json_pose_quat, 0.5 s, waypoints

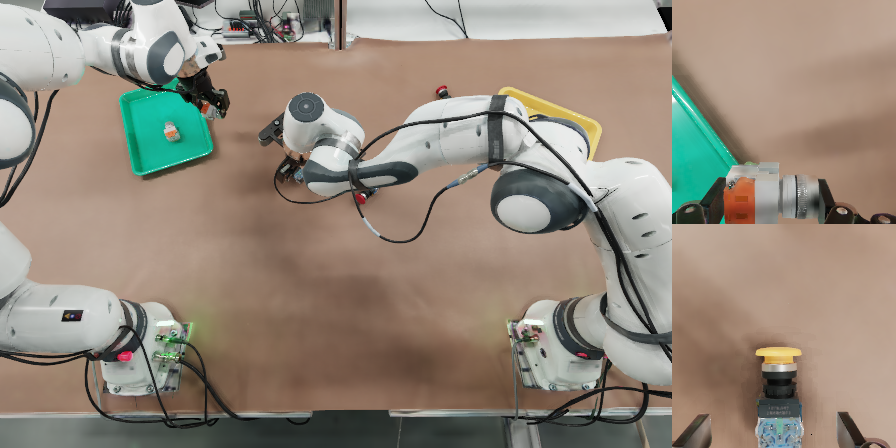R 450 144 50, 15 17 -97, 74 -67 -1, 84. L 606 391 116, 1 0 -100, -25 -97 0, 61. Camera -50 21 934, 34 1 -94, 0 -100 -1
{"right": {"position": [0.450, 0.144, 0.050], "rotation": [0.051, -0.908, -0.403, -0.103], "gripper": 0.084}, "left": {"position": [0.606, 0.391, 0.116], "rotation": [0.001, -0.992, 0.125, -0.005], "gripper": 0.061}}

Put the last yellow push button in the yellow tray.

{"right": {"position": [0.455, 0.145, 0.016], "rotation": [0.053, -0.906, -0.403, -0.118], "gripper": 0.085}, "left": {"position": [0.640, 0.475, 0.115], "rotation": [0.003, -0.999, 0.049, 0.001], "gripper": 0.020}}
